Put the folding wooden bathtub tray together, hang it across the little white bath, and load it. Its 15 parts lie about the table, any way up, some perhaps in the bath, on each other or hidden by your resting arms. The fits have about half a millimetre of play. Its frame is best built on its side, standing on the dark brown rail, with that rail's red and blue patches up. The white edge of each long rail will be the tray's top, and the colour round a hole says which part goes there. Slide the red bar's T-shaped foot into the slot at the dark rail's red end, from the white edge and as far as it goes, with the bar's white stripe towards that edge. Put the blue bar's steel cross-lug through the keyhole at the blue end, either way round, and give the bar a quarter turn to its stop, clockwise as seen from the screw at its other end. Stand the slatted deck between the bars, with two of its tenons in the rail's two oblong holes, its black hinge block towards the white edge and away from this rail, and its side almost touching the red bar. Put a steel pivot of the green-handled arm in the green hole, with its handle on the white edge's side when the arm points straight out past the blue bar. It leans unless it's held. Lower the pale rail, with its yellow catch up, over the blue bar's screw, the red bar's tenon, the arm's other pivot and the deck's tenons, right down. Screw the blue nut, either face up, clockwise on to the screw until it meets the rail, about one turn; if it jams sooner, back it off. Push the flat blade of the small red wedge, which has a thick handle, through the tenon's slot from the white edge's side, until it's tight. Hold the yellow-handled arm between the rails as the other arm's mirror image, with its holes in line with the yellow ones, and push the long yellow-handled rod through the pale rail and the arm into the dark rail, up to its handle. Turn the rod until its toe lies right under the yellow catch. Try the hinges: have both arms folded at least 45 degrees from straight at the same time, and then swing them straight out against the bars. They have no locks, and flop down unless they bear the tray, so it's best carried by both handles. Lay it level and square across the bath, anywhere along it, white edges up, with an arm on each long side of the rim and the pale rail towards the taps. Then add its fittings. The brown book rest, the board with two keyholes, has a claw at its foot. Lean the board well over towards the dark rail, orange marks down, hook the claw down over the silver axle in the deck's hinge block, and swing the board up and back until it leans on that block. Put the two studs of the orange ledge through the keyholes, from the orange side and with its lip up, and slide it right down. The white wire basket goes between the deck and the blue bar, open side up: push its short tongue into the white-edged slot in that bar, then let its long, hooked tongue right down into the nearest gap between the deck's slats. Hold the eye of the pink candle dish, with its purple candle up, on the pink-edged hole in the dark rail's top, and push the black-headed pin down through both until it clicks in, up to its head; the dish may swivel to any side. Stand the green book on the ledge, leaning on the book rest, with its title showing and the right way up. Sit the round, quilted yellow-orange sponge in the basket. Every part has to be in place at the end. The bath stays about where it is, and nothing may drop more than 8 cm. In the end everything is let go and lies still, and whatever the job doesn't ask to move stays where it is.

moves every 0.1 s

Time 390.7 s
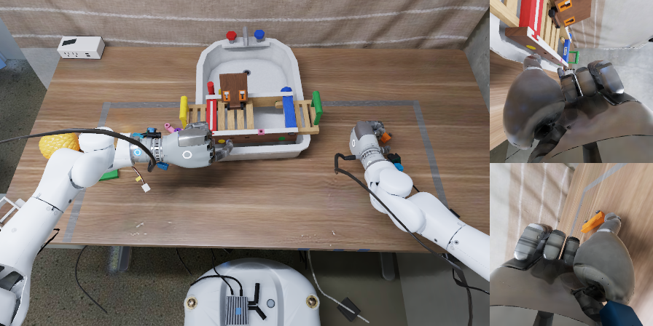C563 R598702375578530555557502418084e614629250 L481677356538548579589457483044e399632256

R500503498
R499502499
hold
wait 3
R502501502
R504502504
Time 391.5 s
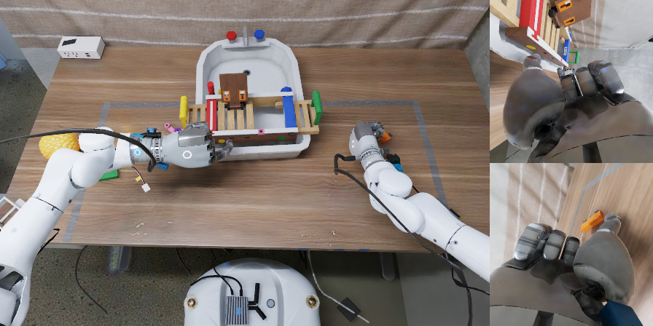C563 R598703375578530555557502418084e613629250 L481677356538548579589457483044e399632256

R505501506
R505500507
R504499508500501499500
R504499508
R503498507
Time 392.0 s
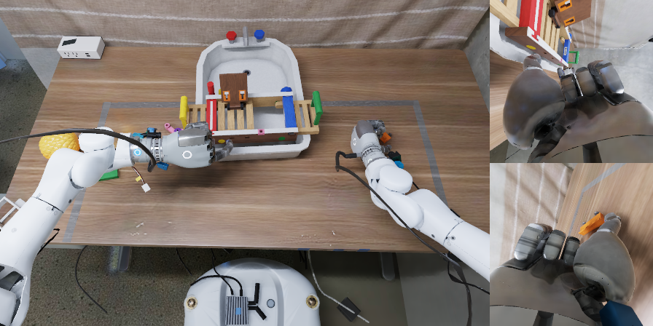C563 R600705377579530554557501418084e612630251 L481677356538548579589457483044e399632256

R504500507
R504501507
R504502507
R504502507
R503501506
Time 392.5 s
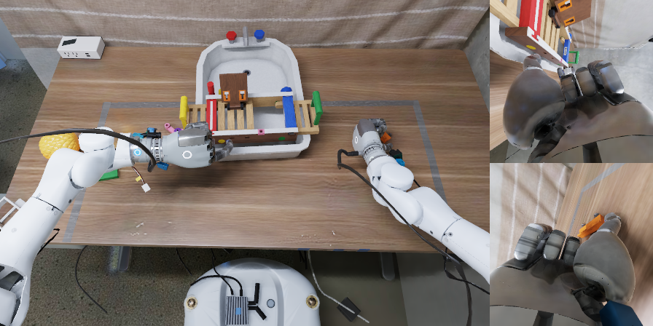C563 R602707380579530554557501418084e610631253 L481677356538548579589457483044e399632256

R503501505
R503501506
R503501505
R503500504
R502500504
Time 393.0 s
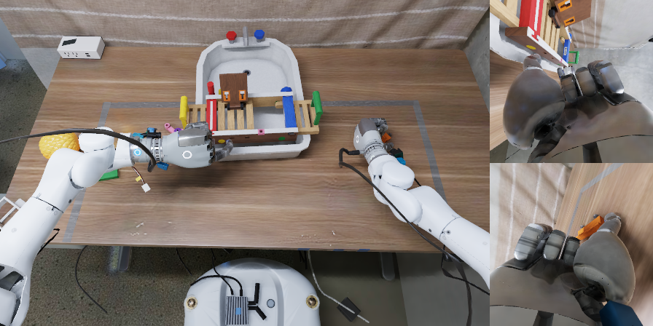C563 R604708381579530554557501418084e609632254 L481677356538548579589457483044e399632256

R501499503
R500498503
R500498502
R500498502
R500498501
R500498501
R500498501
R500498501
R500498501
R500498501
hold
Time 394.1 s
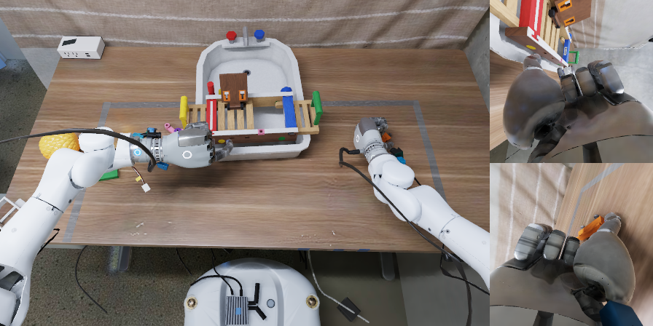C563 R604708382579529554557501418085e609632254 L481677356538548579589457483044e399632256

hold
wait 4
R500501500501500500492
R500502500501500500492
R500504499500500500489
R499506498499500500493
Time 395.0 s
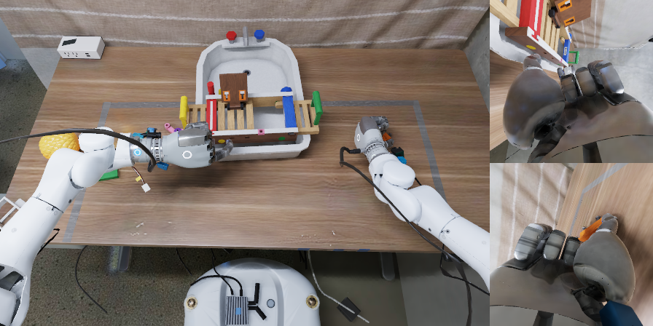C563 R604707382579529555557502418073e609632254 L481677356538548579589457483044e399632256

R499505499499500500462
R499504499499500500466
R499503498499500500474
R498504498499500500474
R498504498499500500474
R499504498
R499504498
R499504498
R499504498
R499504498
R499503498
R499503498
R499503498
R499503498
R499503498
R499503499
R499503499
R499503499
R496487496
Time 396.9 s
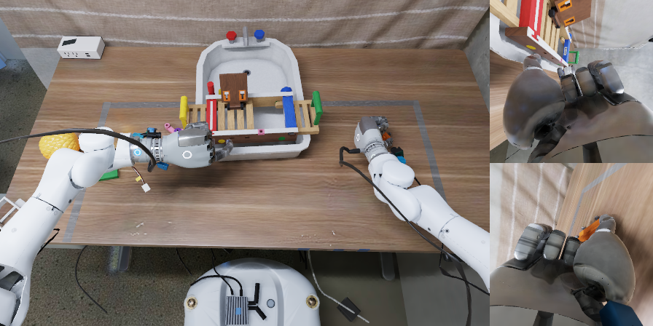C563 R604707383579529554556502417065e608632254 L481677356538548579589457483044e399632256

R494470494499498500490
R482455491499494501490
R473445492500492501490
R464445490500490502490
R462447488499489502490
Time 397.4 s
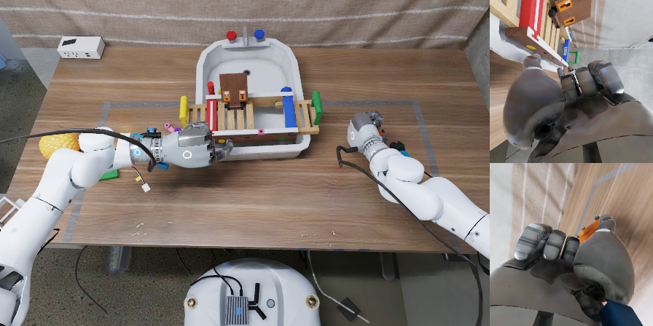C563 R590691375571535561566498425065e618621249 L481677356538548579589457483044e399632256

R462448489499489502490
R461447490499489502490
R458449492499488502490
R457450494499488502490
R454453496499487502490
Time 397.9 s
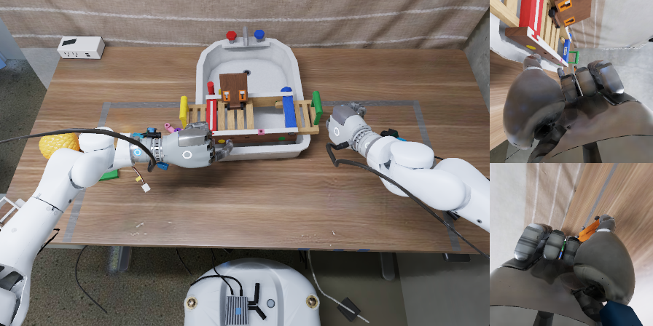C563 R568672368555543572580496441065e622611248 L481677356538548579589457483044e399632256

R452455498499487502490
R457463501499489503490
R461469503500490503490
R466474504499491502490
R478481505500494501490
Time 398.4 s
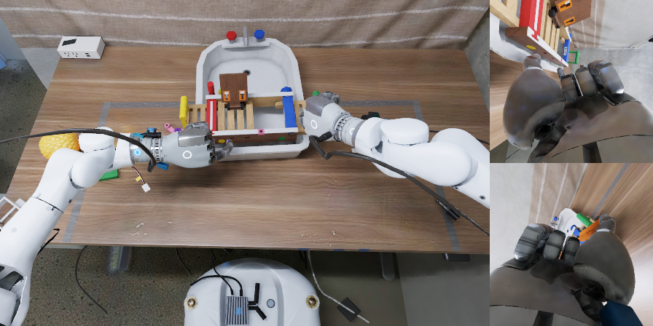C563 R550662366540548578590496456065e620608254 L481677356538548579589457483044e399632256

R477481507501494502490e491504512
R471484506499493502490e488504516
R463485506498491503490
R475487507499494502490
R476489509500494502490
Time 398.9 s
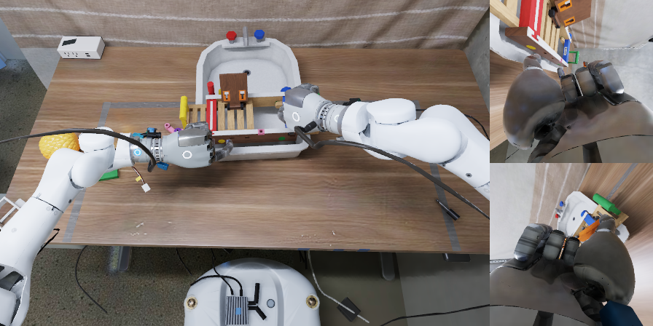C563 R535657368528552580595497469064e614609263 L481677356538548579589457483044e399632256

R470492510499492502490
R463493510498491502490
R476492509499495501490
R476494511499494502490
R471498513498492502490
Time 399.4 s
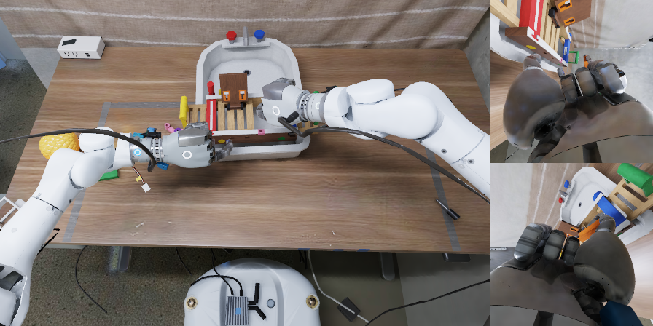C563 R521657371515557581598498483064e606609271 L481677356538548579589457483044e399632256

R465500514498492502490
R476497511499495502490
R477500512499495502490
R473503516499493501490
R467506516498492502490
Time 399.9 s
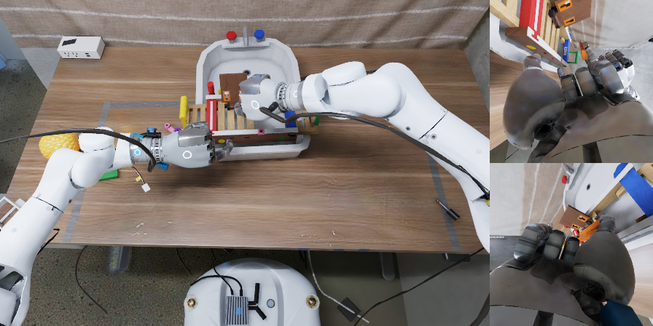C563 R506660376503561579600501496064e595608280 L481677356538548579589457483044e399632256

R477502513499495501490
R481503514499496501490
R480504515499495501490
R480505515499496501490
R484503513500497501490
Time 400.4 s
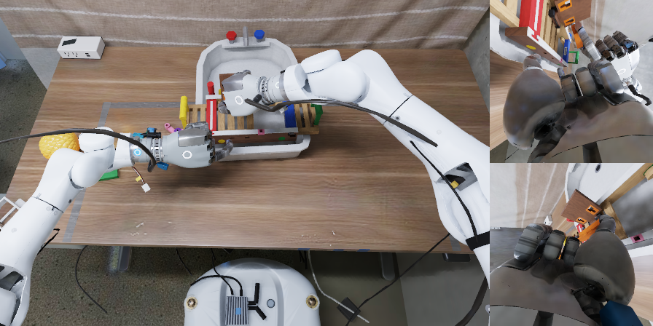C563 R496664381495564577600502505064e583606286 L481677356538548579589457483044e399632256

R490500511
R495501510501499501490
R497502511
R499503510
R499501509
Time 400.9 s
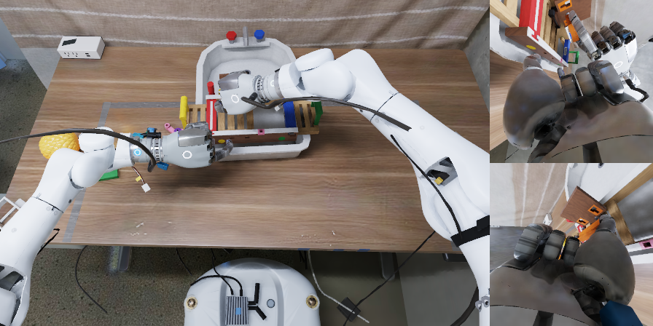C563 R494668385493564577600503507064e577606288 L481677356538548579589457483044e399632256

R499501509
R499501509
R499501508
R499498507
R500496505
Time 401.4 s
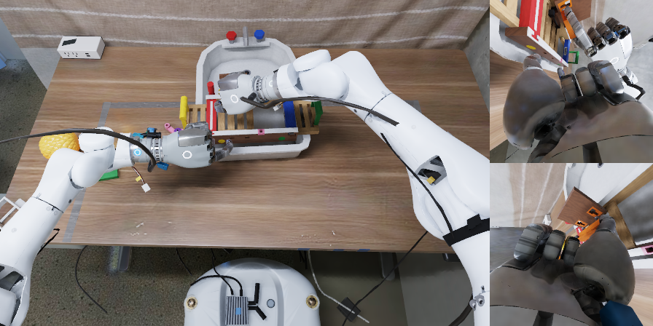C563 R494670386493564577600503507064e574606289 L481677356538548579589457483044e399632256

R500495505
R500495504
R500495504
R500495504
R500495504
R500495504
R500495504
R500495504
R501496503
